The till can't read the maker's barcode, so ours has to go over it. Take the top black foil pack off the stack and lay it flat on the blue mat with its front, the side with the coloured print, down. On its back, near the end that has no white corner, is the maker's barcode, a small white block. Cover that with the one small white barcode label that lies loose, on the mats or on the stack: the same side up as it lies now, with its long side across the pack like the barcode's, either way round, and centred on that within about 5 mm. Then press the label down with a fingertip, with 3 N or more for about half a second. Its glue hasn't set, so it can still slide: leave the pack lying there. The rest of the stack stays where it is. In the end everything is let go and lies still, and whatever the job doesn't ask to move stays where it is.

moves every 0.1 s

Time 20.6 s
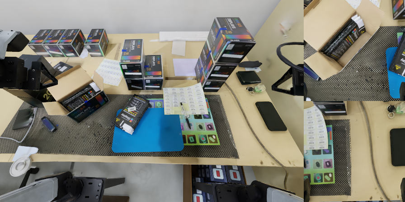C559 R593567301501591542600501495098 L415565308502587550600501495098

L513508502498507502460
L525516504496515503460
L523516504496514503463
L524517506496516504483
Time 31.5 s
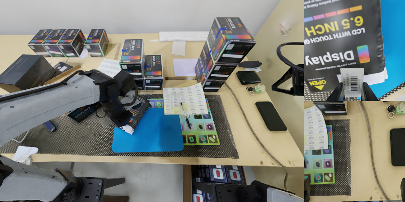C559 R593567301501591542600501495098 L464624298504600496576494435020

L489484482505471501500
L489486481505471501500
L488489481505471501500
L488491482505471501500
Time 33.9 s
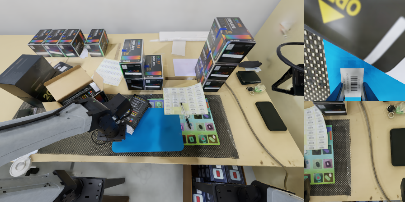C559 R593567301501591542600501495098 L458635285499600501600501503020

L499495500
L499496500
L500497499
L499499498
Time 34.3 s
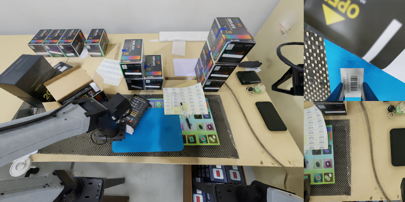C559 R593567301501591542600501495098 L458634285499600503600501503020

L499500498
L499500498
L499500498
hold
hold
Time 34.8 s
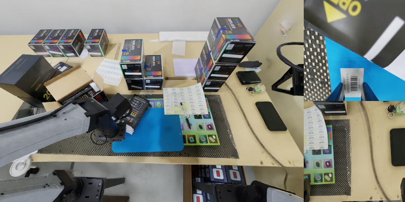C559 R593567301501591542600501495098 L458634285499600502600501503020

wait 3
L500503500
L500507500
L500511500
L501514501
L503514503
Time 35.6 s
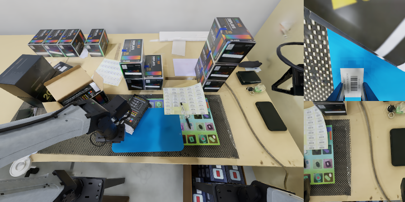C559 R593567301501591542600501495098 L457635283498600501600502503020

L505513506
L505511506
L505510505
L504509505
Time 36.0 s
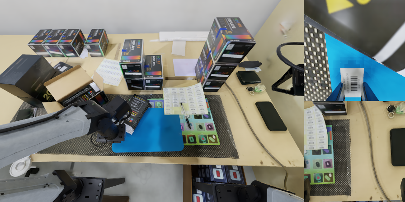C559 R593567301501591542600501495098 L457636284498600502600502503020

L503509504
L503509504500500499516
L503509504500500499516
L503507503500500499509
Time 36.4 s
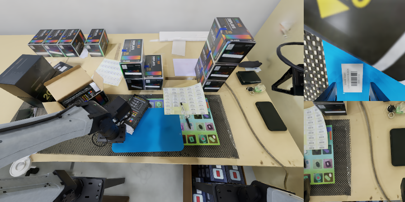C559 R593567301501591542600501495098 L457638284498600502600502503035

L502504503
L502502502
hold
hold
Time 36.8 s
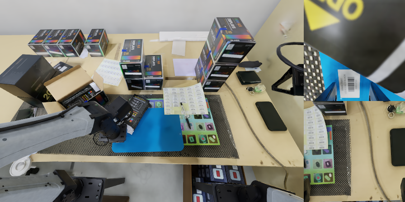C559 R593567301501591542600501495098 L458638285499600503600501503035

hold
L500496498
L500492498
L500478498
L500465499
L500449499
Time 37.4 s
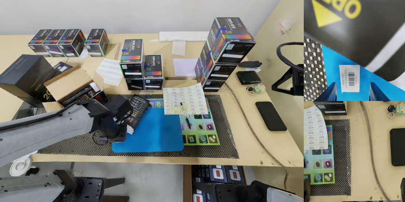C559 R593567301501591542600501495098 L459635285499600502600501503035

L500438499
L496452494
L493471490497500502500
L491487488496500503500
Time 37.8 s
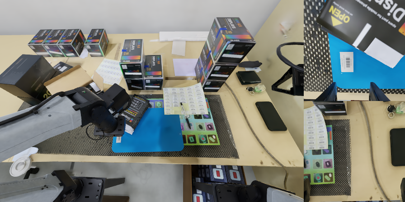C559 R593567301501591542600501495098 L459624286500600504600500503035

L494490491497500502500
L496490494
L497490496
L499490497
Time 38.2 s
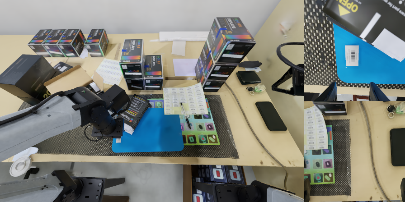C559 R593567301501591542600501495098 L458623285498600501600502503035

L500491500
L500494500
L500498500
hold
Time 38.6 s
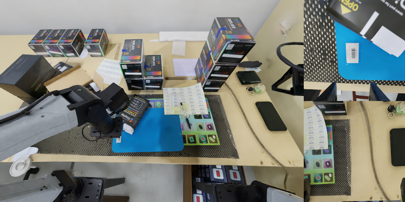C559 R593567301501591542600501495098 L458621284498600502600502503035

hold
hold
L504491509500508499500
L507481517500516498500
L510479526500523497540
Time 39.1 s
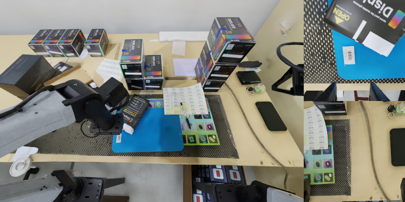C559 R593567301501591542600501495098 L460616289501600506600499496045

L509486529498526498540
L508500528495529499540
L509506528495530499524
L507508519495523499513
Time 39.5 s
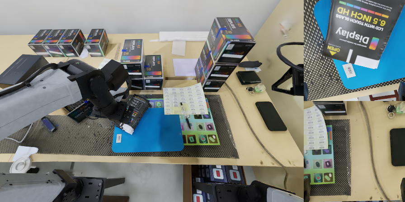C559 R593567301501591542600501495098 L463612299504600505596497472097

L507510517496521499500
L507510517496520499500
L508511519496518498500
L507512516497515498500
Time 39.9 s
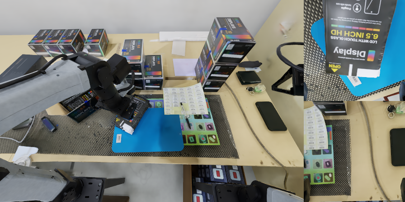C559 R593567301501591542600501495098 L465613305506600503590496456098

L504515508497511499500
L503516504497507499500
L504518503497504499500
L504521503497503499500
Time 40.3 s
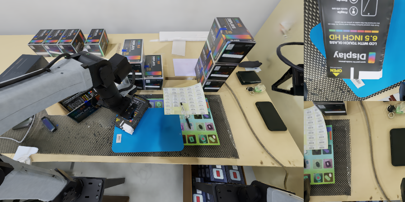C559 R593567301501591542600501495098 L465613305506600502587496451098

L504523503497502499500
L504525503498502499500
L504524503
L504521503
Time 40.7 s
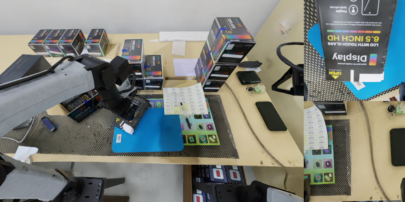C559 R593567301501591542600501495098 L465616305505600501587496451098

L504518504
L504517503
L503517503
L503515502
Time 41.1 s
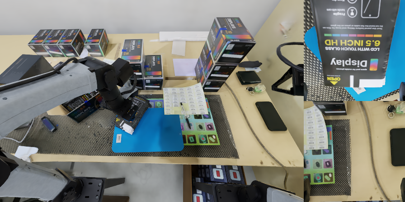C559 R593567301501591542600501495098 L465619306506600500586495450098

L502508502
L501502502
hold
hold
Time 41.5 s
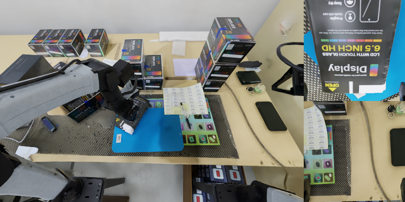C559 R593567301501591542600501495098 L466620306507600500586494449098

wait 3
L499505500499500500500
L499510501
L500513501
L501513501
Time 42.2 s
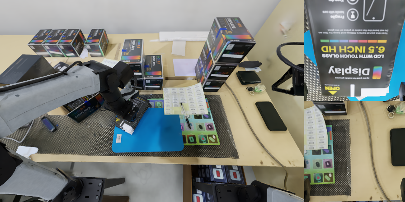C559 R593567301501591542600501495098 L465623306507600499586494449098

L502511501
L503509501
L503508501
L503508501
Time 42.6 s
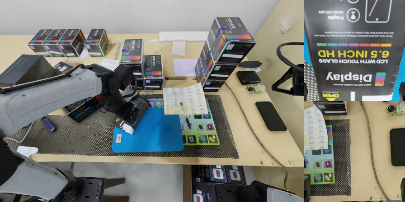C559 R593567301501591542600501495098 L465625306507600499586494449098

L503508501
L503509501
L503509501
L503510500
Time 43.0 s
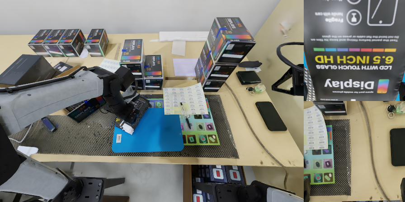C559 R593567301501591542600501495098 L466627306507600499586493449098

L503507500
L502506500
L501505500
L501503500
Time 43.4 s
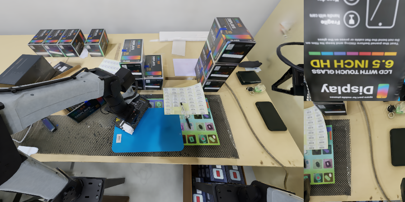C559 R593567301501591542600501495098 L466629306508600499586493449098

hold
hold
hold
hold
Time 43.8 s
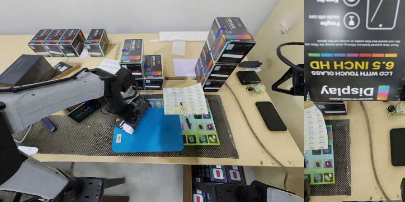C559 R593567301501591542600501495098 L466629306508600499586493449098

hold
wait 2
L500500500500500500493
L500500500500500500493
L500500500500500500486
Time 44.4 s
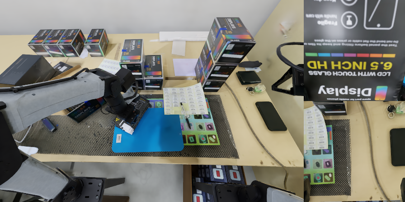C559 R593567301501591542600501495098 L466629306508600499586493449093

L500500500500500500486
L500500500500500500486
L500500500500500500493
L500500500500500500493
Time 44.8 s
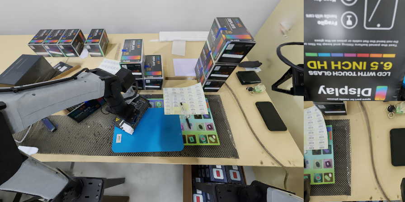C559 R593567301501591542600501495098 L466629306508600499586493449093

L499494500500500500493
L499488500
R486504500499498508500 L498477501499499497490
R472509501497496516500 L498467501498498494490
R460513501495495524500 L501459500496497487490
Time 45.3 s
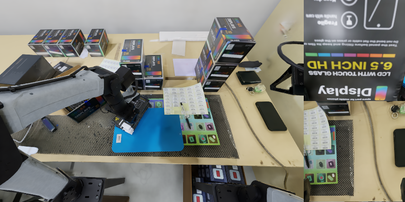C559 R591567302496591542600506496098 L466627307509600498586491450093

R451517501494494529500 L503456498494495480490
R446518500493493531500 L507454493493495475490
R444516499493493532500 L514452490494495472490
R444513500494493533500 L521452488494496471490
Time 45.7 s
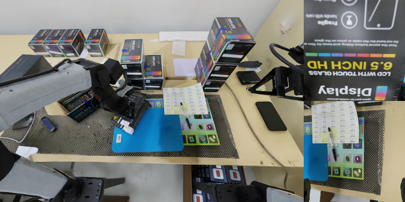C559 R578574302471589535595531501098 L466620307527596493587473459093

R445511501494493533500 L525452488494496470490
R445510503495493533500 L527455487494496469490
R445507505496493533500 L528456487494494468490
R446506505497493534500 L529457486494493468490
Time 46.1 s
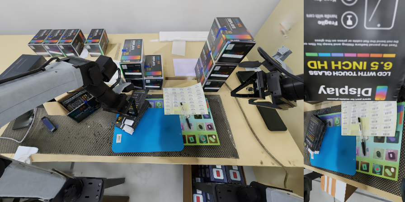C559 R564579301445580526583556503098 L472613303549587488580450466093

R447505505497494534500 L529459487494493468490
R447503505497494534500 L530459490494492467490
R446501506497494534500 L530458493495492466490
R447500506497493534500 L530457494496492466490
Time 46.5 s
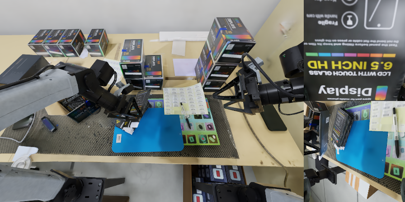C559 R550584302424563519564576503098 L479609298568572485568430478093

R448499506497493534500 L530455496497492466490
R450497506497494535500 L530453497497492465490
R450495506497494535500 L531452496497492465490
R451491506497493535500 L531450496498493464490
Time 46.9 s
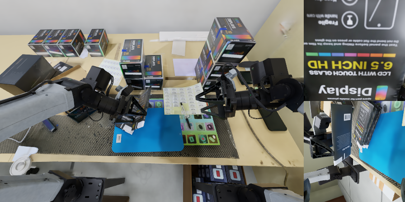C559 R536590302409540512541591499098 L486606296585552489552415493093

R451486506499492535500 L531448496499494464490
R452479506500492535500 L531445497500495464490
R455476506501491533500 L528443499502496466490
R462475503502491528500 L522444501505499471490
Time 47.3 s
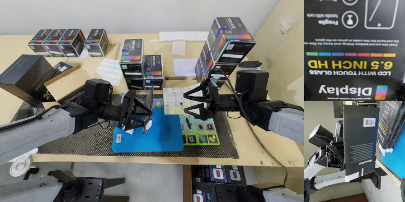C559 R525592305402518510518598495098 L494603294595531496531405506093

R462477498503492523500 L520442500507499471490
R464477493504492518500 L518443498508499472490
R468477491505493513500 L516449495507500475490
R479478494506496509500 L511457498507500481490
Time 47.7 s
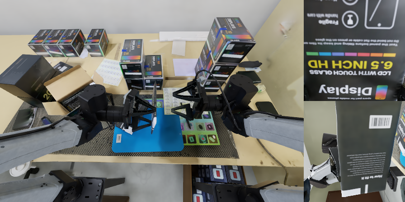C559 R515590304400504503504600494098 L499596292599512498512401510093

R488482499505499505500 L506463502509499486490
R490490501503501503500 L502469503510499489490
R488495501 L501476502509499492490
R488496502 L500482501508499494490
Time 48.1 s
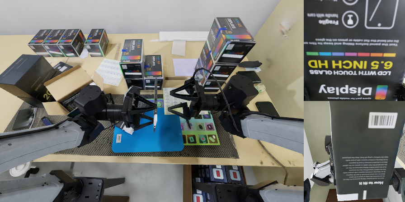C559 R512587303400501502501600496098 L500591293600505498505400508093

R488497503 L500484501507499495490
R488496504503500501500 L500486501507499496490
R490494504503500501500 L500489500505500497490
R493493504504500502500 L500492500504500498490
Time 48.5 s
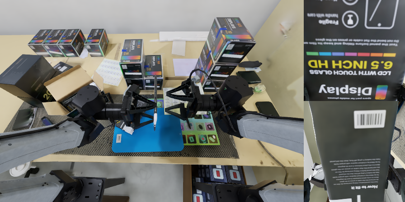C559 R510588304400502502502600495098 L500589293600502499502400504093

R495493504504501502500 L500493500503500499490
R496494503503500501500 L500495500
R496494502503500501500 L500496500
R496494502503500501500 L500496500
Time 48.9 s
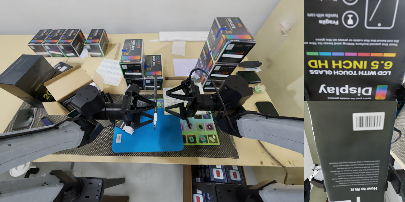C559 R509587304400501502501600496098 L500588293600502499502400503093

R496495502 L500496500
R498496502 L500498500
R499498501
hold
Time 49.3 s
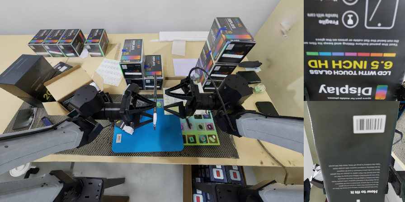C559 R509586304400501503500600498098 L500587293600501499501400502093

hold
hold
hold
hold
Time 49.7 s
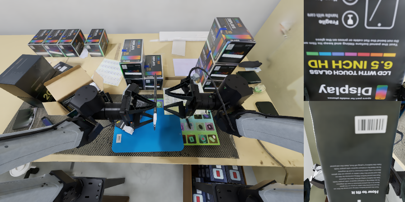C559 R509586304400500503500600498098 L500587293600501499501400502093

hold
hold
R494501500501499502500
R488502499502498504500
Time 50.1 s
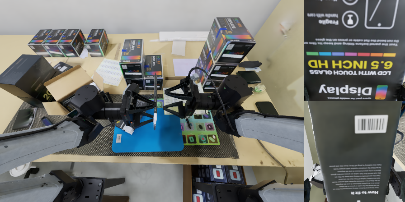C559 R508587304400500502500600498098 L500587293600502499502400502093

R485502500501498503500
R487497500502499503500
R490492502502501502500
R492493502
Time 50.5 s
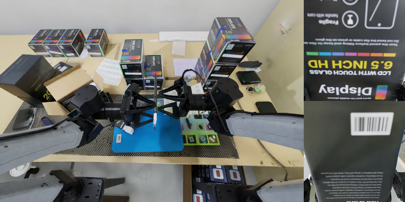C559 R503587304400498500498600500098 L500587293600502499502400502093

R494497502
R495499502
R494500503
R493501502
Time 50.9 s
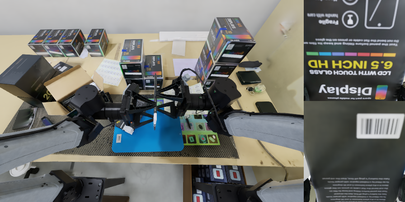C559 R501586304400497501497600501098 L500587293600502499502400502093

R492501502
R491501501
R494501502
R498502503
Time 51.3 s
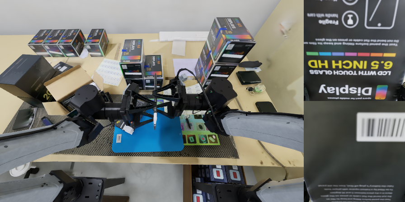C559 R499586304400497500497600501098 L500587293600502499502400502093

R500502502
R500502502
R500502502
R500502502
R500502502
R500502502
R500502501
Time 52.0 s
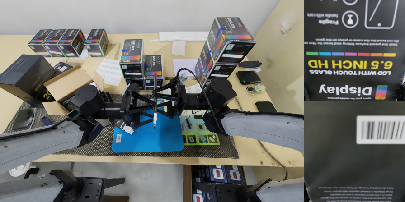C559 R498586304400497501497600501098 L500587293600502499502400502093

R500502500
R500502500
hold
hold
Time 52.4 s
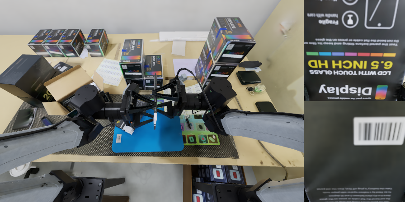C559 R498586305400497501497600500098 L500587293600502499502400502093

hold
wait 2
R500500499500499500495 L500500500500500500506
R500500499500499500495
R501500499500499500492
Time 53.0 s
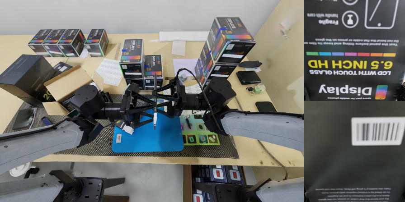C559 R498587305400498501497600499093 L500587293600502499502400502093

R501500499500499500492
R500499499501499500492
R500499500501500500495
R501499500500500500506
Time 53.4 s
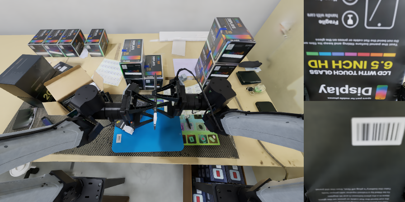C559 R498587305400498501497600499092 L500587293600502499502400502093

L500500500500500500514
L500500500500500500506
hold
hold
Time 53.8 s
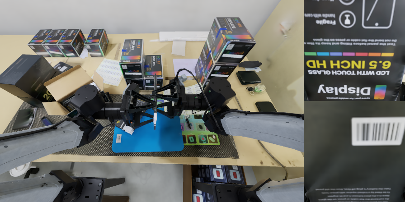C559 R498587305400498501498600498092 L500587293600502499502400502098

R500498500
hold
R500498500 L493500501
R500498500 L485500501
R500498500 L474500501
R500498500 L464501500
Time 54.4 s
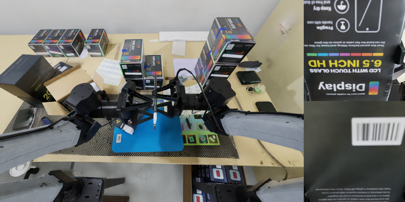C559 R498587305400498501498600498092 L496586295600501502501400500098

R503504499503498499500 L463504496504502507500
R506510498506495496500 L467509491507504514500
R507516495510491492500 L470509490510505519500
R508520494513488488500 L470511491510505522500
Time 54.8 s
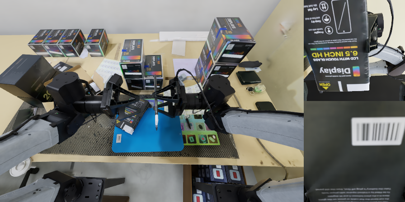C559 R499589305400502497502600504092 L487582297599509504510402485098

R508522491515485485500 L467518490508504525500
R507522486516483484500 L463518487509504527500
R509522481516481483500 L461513485511504528500
R511522476515481483500 L459512485513503529500
